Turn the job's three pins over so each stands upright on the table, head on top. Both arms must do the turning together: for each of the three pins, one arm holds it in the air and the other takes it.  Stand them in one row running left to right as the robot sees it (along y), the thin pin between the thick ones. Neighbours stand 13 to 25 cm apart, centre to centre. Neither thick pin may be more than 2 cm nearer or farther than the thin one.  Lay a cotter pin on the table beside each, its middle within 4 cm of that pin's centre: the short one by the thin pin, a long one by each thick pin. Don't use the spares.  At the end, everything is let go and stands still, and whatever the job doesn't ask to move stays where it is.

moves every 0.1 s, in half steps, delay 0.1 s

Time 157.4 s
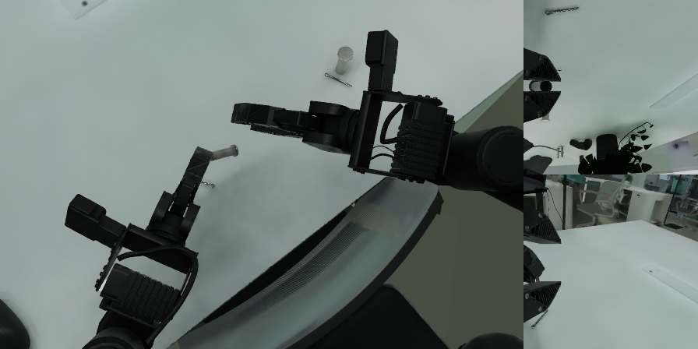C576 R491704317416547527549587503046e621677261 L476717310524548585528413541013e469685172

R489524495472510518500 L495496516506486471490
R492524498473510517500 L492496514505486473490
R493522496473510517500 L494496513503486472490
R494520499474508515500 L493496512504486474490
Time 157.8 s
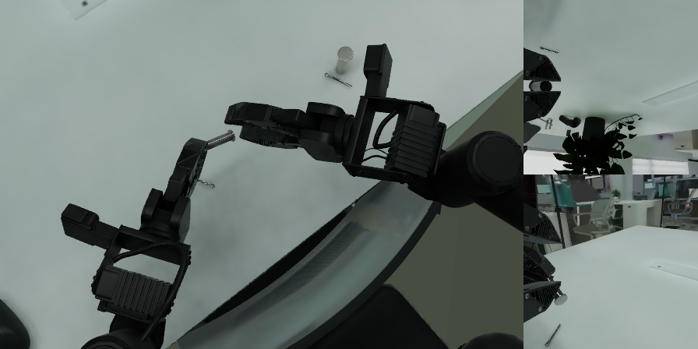C576 R489707316412540525538591485046e618681256 L475716312525541588509409540013e472687173

R497514498485506509500 L496496507503492483490e493498496
R498512499488506509500 L497498505503492483490e488496493
R498512496481506512500 L496498507504490479490
R499514497483504508500 L501500506503492483490
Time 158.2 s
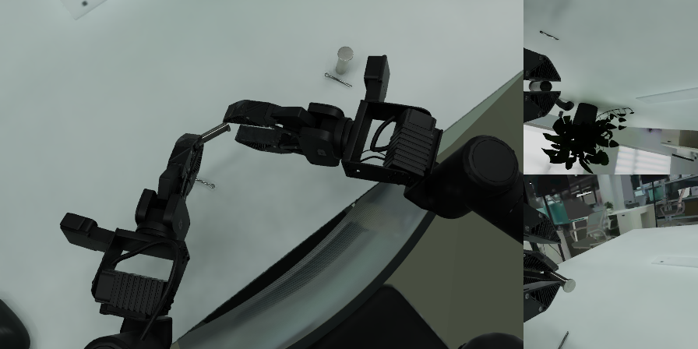C576 R488709317410536524528592471046e616682253 L474716314523534591492408537013e473687173

R497512498493502503500 L499500506503490480490
R495512497 L496496510504488474490e506502499
R496508495 L499498506503492483490e497500498
R498504496
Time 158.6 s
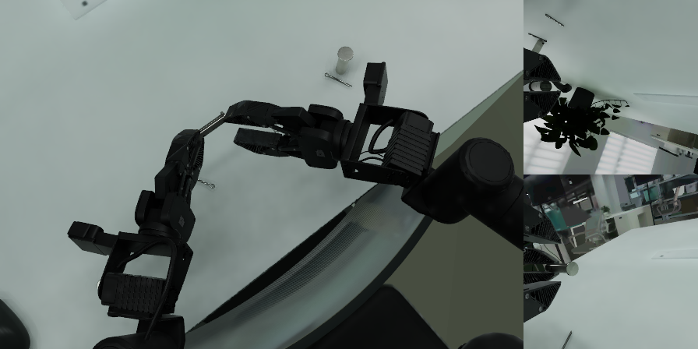C576 R488711317409535525526591467046e615683252 L474715315522529593475409534013e475688173

hold
hold
hold
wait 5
R486506503500498500490
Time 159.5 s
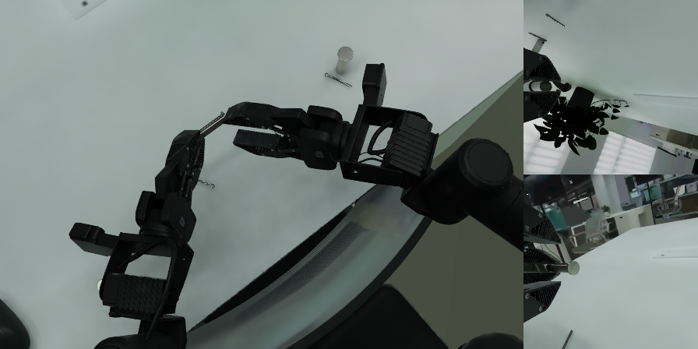C576 R487712316409535524526591466046e614683252 L474715315522529593474409534013e475687173

R471514508500500500490
R468512511500500500492
R470510507 Le482494496
R479508508500500500463 Le477492495
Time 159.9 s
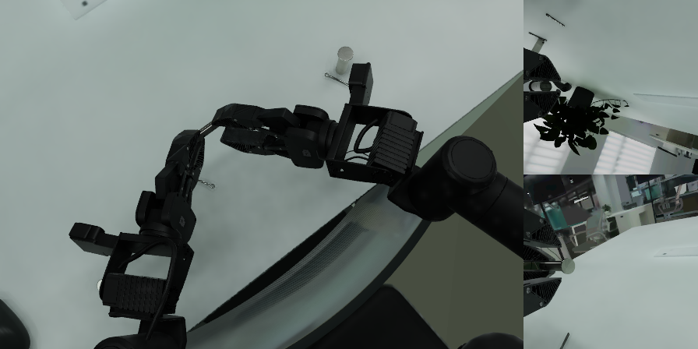C576 R482714318409535524526591467037e610684254 L474715316521528594473409533013e474687173

R485506505500500500464
R493502503500500500474
R499502502500500500487
R501502503500500500487 L504500500
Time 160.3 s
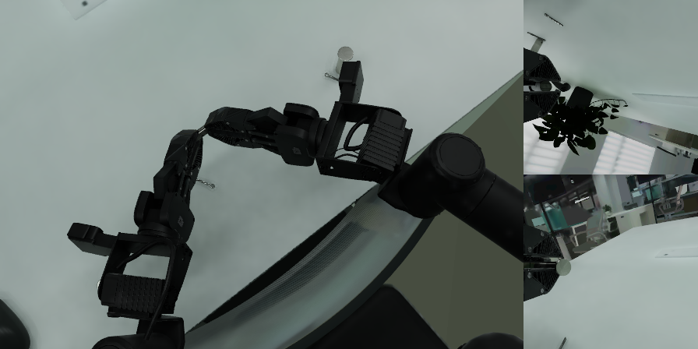C576 R480715318409534523526591467013e608685255 L473715316521529593474409534013e472687172

R502502501500500500487 L504500500
L503500499500502500522
L504500498500502500522
L501502498500500500519
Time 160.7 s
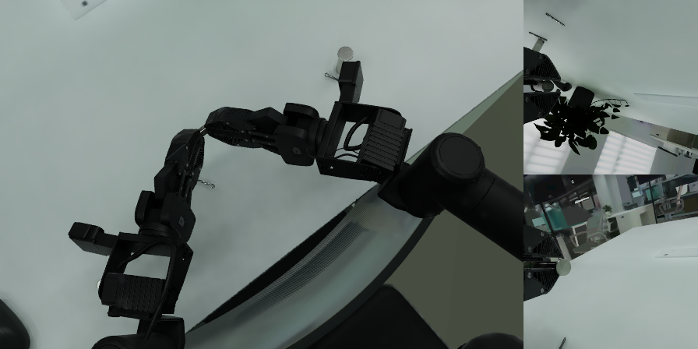C576 R480715318409534523526591467013e608685255 L474715316522528593474409533022e472687172

L492504498500498500507
R514502511504498498490 L486502477497498505513
R529504522509496496490 L479500457496500510511
R529506522517494492490 L473500441495504516508e472486446
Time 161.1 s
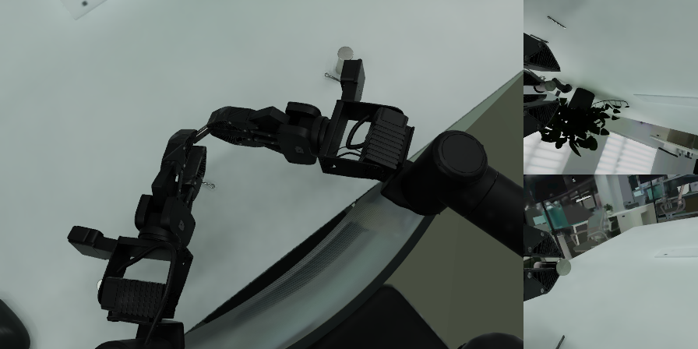C576 R482715320409535523527591470013e610684257 L473715312521530593477409534042e470686168

R521508515523490489490 L470506435494506522500e467482440
R514504508521488492490 L471506440494504522500
R514504511522488490490 L474508439493506524500
R516506512524488487490 L470510437493506526500
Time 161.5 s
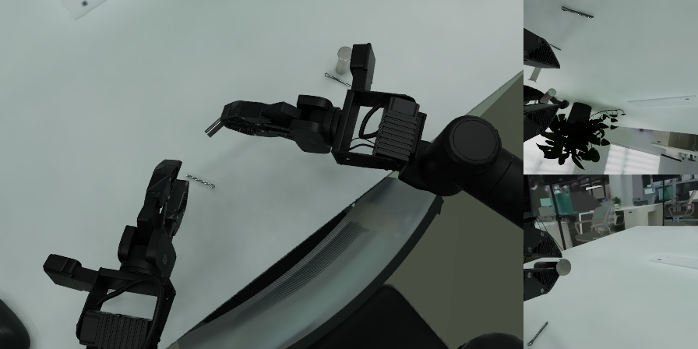C576 R486717322410537522535593485013e613681261 L467716300520537591491408539045e466683159

R513504510520490491490 L472510446494504522500
R514504508522488490490 L477510446493506524500
R517510510529484487490 L471512440491508530500
R511504509520490491490 L477508458493504519500
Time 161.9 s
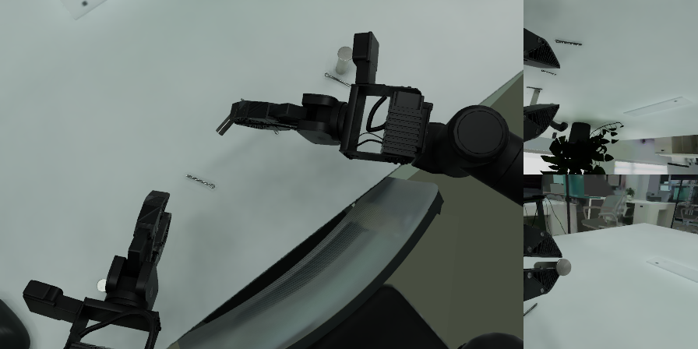C576 R490719325412542521544590508013e617678266 L460718287515546588513411544045e460677148

R511506509520490491490 L482510461493504519500
R515510509529484487490 L475512452492508528500
R519510514533482485490 L467514447491508534500
R519512514533484485490 L472514450491508534500e492476467
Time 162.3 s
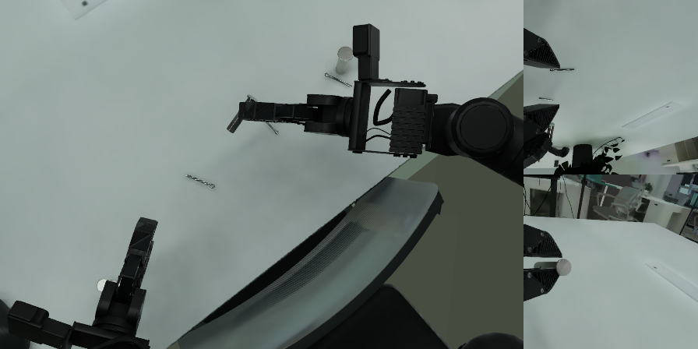C576 R493721327413545521549584525013e619675270 L456720279511552585528417548045e457672142

R519512511533484485490 L478514456489508533500e496480472
R517514510533482485490 L478512459489508533500
R517514510533482485490 L480510464490508531500
R517516510531484484490 L481512465490508531500
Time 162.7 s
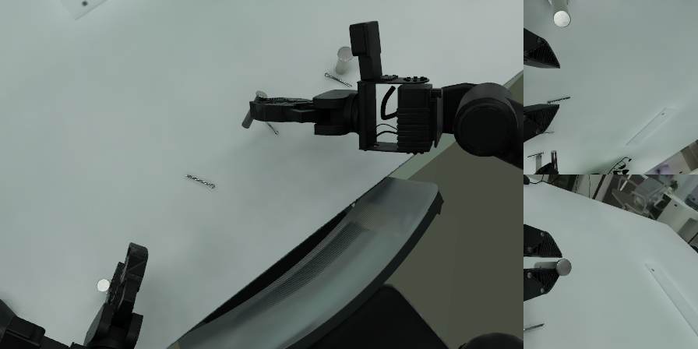C576 R498725330416550522553566553013e622670275 L450723270500561580553432551045e454667136

R515516509532484487490 L481510470489508533500
R513514510532482487490 L484512472489508533500
R514518508530484486490 L489510477492508533500
R513516510533484485490 L491510476490508531500
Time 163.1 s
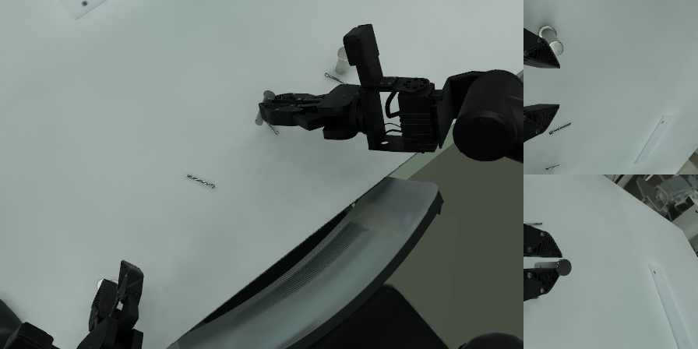C576 R501729332419553524552548570013e624667277 L446725265490565576568449552045e452663134

R512518507533482485490 L492510479490508531500
R509518505532482487490 L490510482489508533500
R507518507532484487490e500500500 L494512482489508533500
R507518504532484487490 L494508487490510531500
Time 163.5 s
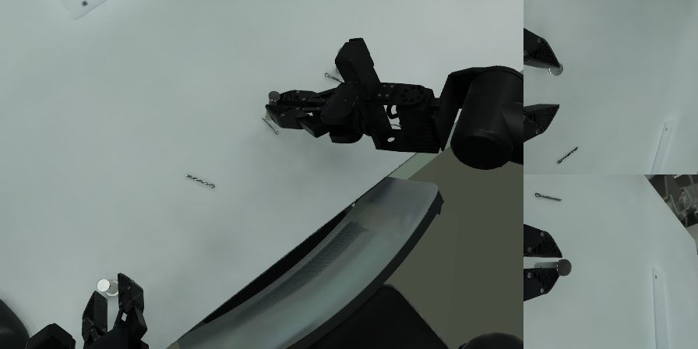C576 R503733334422556528547523586013e625665279 L443727260477566571581472552045e452662133

R504518500529486487490 L493510489490510531500
R503516499524486487490 L491508492491508530500e507510504
R501506503516492493490 L500506496494506517500e510510504
R500504504506498499490 L501506498496502510500
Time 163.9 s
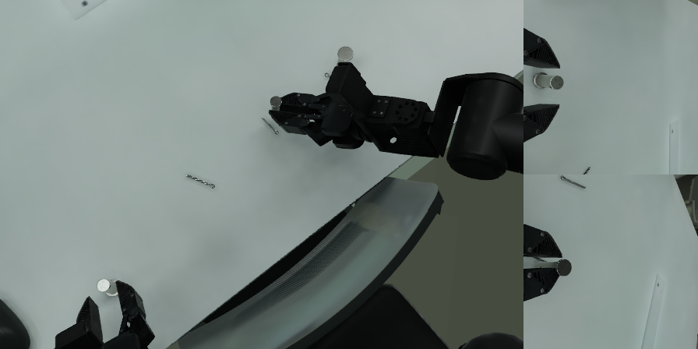C576 R505736334424557531538501592013e625665280 L442729258467565569588495547045e452663133

R501510503 L496508495496502510500
R499508502 L498508496498502508500
R497506501 L494508499
R497506501 L494510501
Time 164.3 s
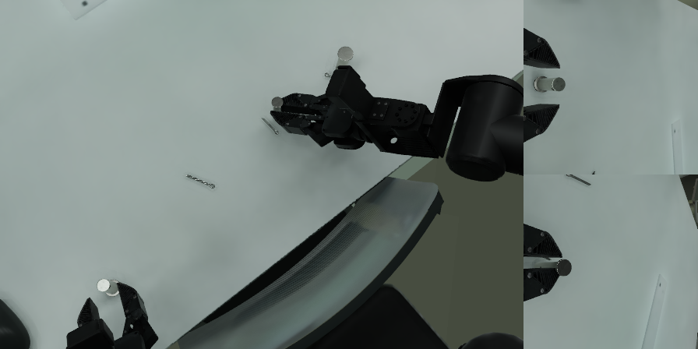C576 R505738334424558531538500592013e624665280 L441730257464564568589500546045e453663134

R496504500 L496508502
R496500500 L497504501
R494496501
R496496502
